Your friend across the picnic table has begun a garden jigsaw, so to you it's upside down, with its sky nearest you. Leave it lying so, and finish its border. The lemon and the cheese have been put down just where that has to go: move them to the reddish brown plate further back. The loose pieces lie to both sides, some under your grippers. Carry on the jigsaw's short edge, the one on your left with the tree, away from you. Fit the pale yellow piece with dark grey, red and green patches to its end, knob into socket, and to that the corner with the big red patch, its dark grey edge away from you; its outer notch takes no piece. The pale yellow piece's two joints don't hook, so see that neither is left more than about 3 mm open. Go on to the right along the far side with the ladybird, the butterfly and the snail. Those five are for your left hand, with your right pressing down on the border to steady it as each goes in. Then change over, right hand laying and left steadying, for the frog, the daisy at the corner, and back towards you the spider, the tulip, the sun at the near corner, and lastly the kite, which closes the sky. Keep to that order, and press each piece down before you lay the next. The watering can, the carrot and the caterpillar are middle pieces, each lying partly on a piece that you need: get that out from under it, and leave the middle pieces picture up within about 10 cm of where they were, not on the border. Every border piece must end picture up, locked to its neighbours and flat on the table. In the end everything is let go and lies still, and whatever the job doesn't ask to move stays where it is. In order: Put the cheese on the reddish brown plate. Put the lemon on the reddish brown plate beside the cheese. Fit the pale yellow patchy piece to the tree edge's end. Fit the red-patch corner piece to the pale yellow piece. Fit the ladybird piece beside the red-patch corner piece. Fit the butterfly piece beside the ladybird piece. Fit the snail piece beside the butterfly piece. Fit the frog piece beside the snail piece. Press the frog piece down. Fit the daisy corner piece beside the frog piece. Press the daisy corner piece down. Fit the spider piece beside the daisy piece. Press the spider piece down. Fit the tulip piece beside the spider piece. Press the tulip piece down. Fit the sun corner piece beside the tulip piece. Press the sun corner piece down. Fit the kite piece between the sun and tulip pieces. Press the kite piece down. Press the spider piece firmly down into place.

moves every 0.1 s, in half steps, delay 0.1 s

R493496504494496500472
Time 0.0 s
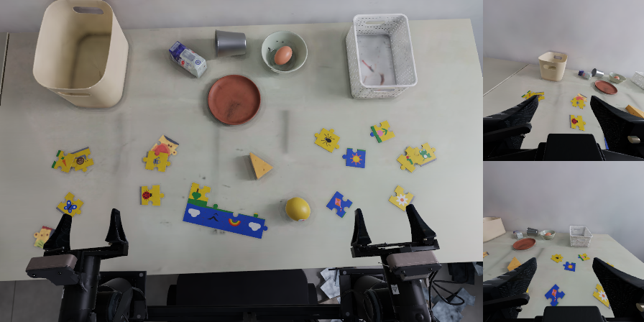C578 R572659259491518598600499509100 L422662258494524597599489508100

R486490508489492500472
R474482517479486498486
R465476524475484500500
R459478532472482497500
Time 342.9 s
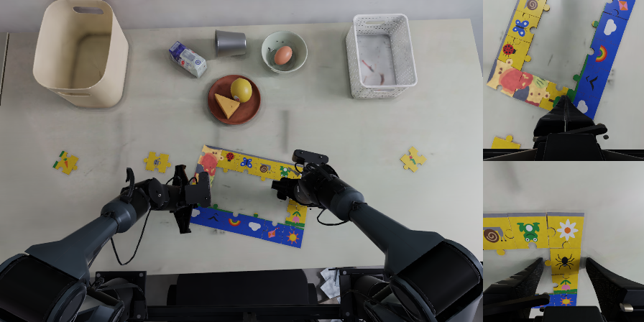C578 R538706270502600499597498476075 L471705268535593505510501401000

R494440503504500504500 L497440494
R490436510506500506500 L501432501
R503440492511500506512 L486434506503502503540
R514442469513500504512 L467438507503502508540
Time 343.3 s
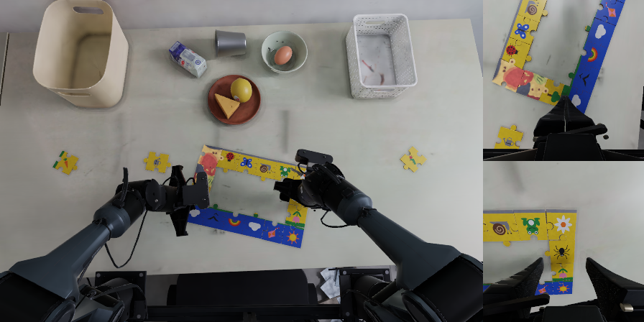C578 R539698268502600498597498477078 L470699266533594502509499400006

R523448455514500503506 L458444505501502513538
R520464466513500501500 L465454507501500510518
R516470473511500500512 L470458507503500508540
R513472479511500500512 L475460508504500507540
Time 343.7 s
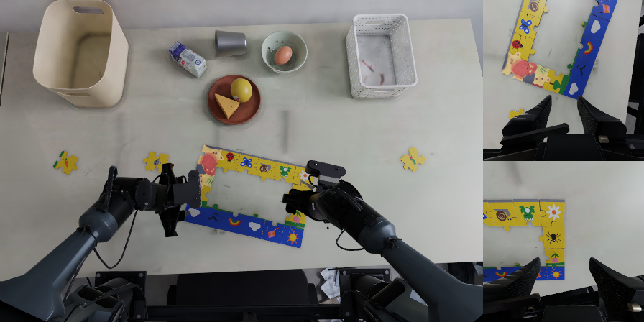C578 R542692261502600503597499477090 L464693266528596500509498400057

R513472479510502501506 L476462510504500507535
R511474483510502501500 L477466508506500506516
R509478489508500503500 L482468510506500506505
R504480493508500503500 L486470508504500504500
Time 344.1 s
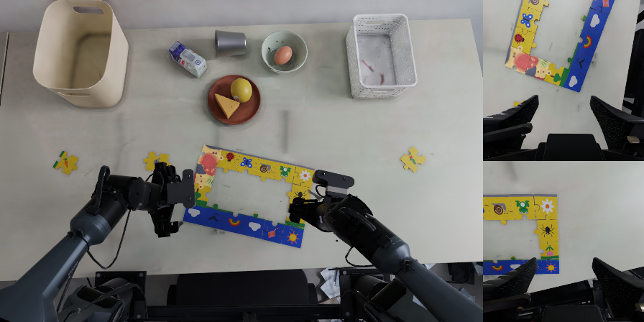C578 R545688256502600506597499476098 L460690265524597500509498400099

R504482496508500503500 L487472510
R503484494507500501500 L489472508506500503500
R503484494507500501500 L489472508506500503500
R503484497507500501500 L487472510506500503500
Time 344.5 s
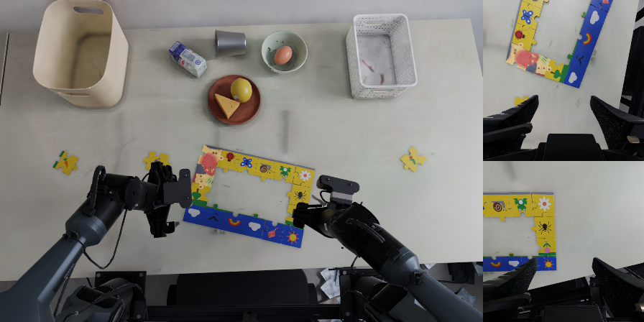C578 R547687254503600508597499477098 L458688265522597500509498400099

R500486500507500501500 L491476511
R497488506506500503500 L496478510
R496490507506500503500 L499480510
R494492508506500503500 L499480510506500500500
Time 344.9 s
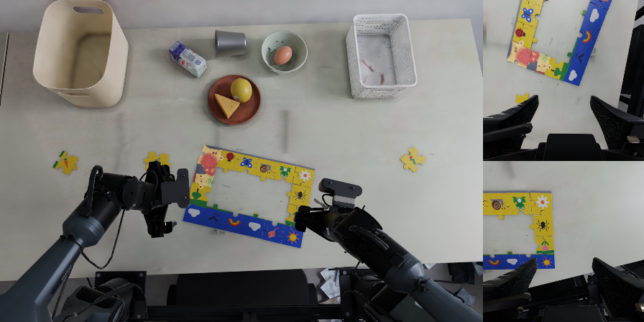C578 R548686252503600508597499477098 L457687265521598499509498400099

R494492508506500503500 L499480510
R494492508506500503500 L499480510506500500500
R494492508 L500486508
R496494507 L499492504
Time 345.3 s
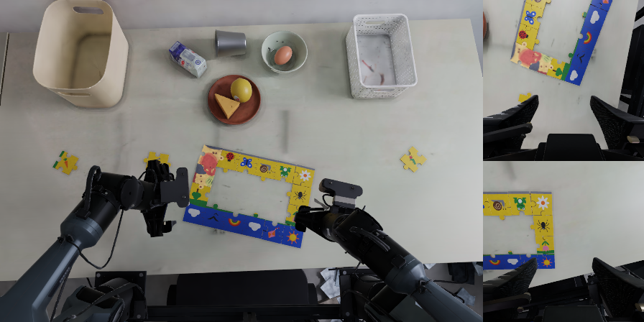C578 R548685252503600509597499477098 L457686266521598501508499400099

R496496507 L499496501
R497496506
R496496504
R497498503
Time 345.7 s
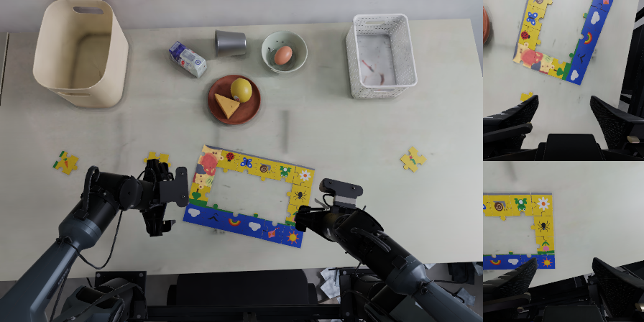C578 R548685253503599510597500477098 L457685266521598502509500400099

hold
hold
hold
hold
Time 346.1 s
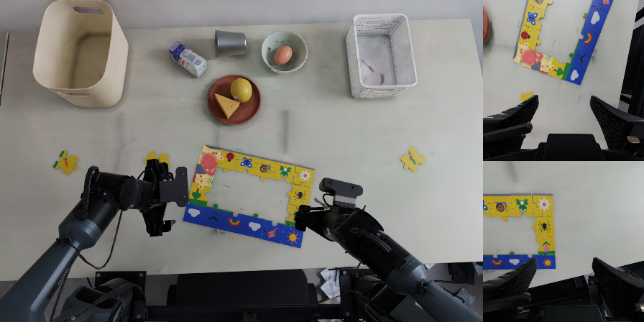C578 R547685253503599510597500477098 L457685266521598502509500400099

hold
hold
hold
hold
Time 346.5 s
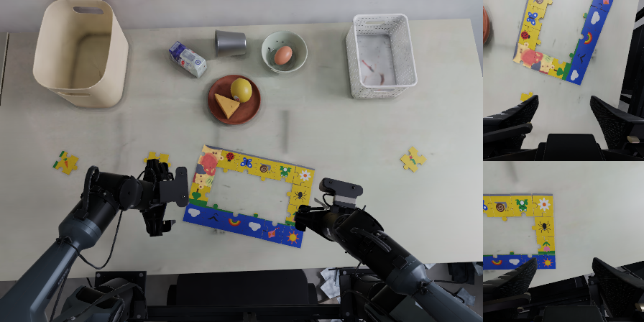C578 R547685253503599510597500477098 L457685266521598502509500400099

hold
hold
hold
hold
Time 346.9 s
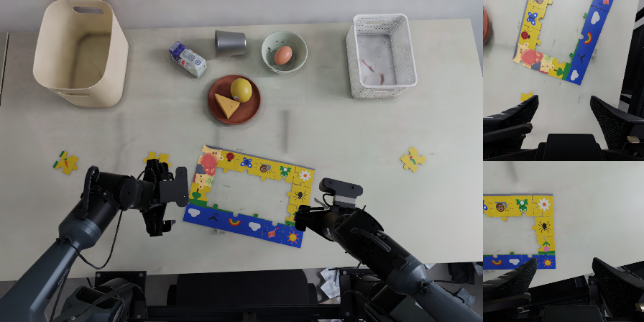C578 R547685253503599510597500477098 L457685266521598502509500400099

done
